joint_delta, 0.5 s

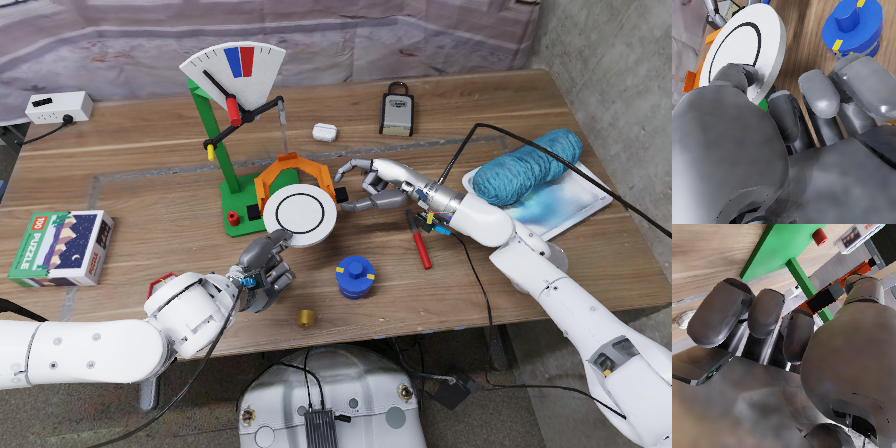R joints -41 -41 -31 -73 8 37 19, 542 -78 135, -8 90 -43, -99 -10 -2, 49, tips -49 -136 237, -47 -197 238, -14 -136 142, 7 -136 145, 23 -142 130. L joints -24 63 124 -147 -127 -40 56, 449 36 156, 66 -75 -12, -8 9 -99, 6, tips -32 156 226, -33 173 228, -12 139 144, 10 141 147, 28 145 133. Camera 98 -4 788, 50 -7 -86, -13 -99 0

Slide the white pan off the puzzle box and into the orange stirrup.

R501502498501497499498451t505489497i505515498 L500500500500500500500494t500500500i500500500
